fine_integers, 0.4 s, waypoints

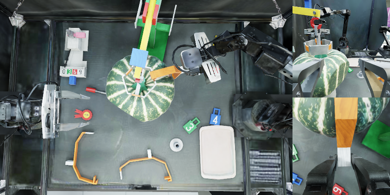R 155 -134 219, -14 49 -86, 95 31 2, 21. L 10 172 295, 2 -100 1, -100 -2 2, 63. Camera 0 -2 853, 9 0 -100, 1 -100 0
15488,-13368,21864,-15688,-21793,-4510,2147,1018,17180,29541,12250,-11844,12130,6260

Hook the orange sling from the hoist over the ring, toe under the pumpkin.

15384,-13370,20959,-15666,-21802,-4454,1000,1021,17178,29544,12235,-11837,12144,6260
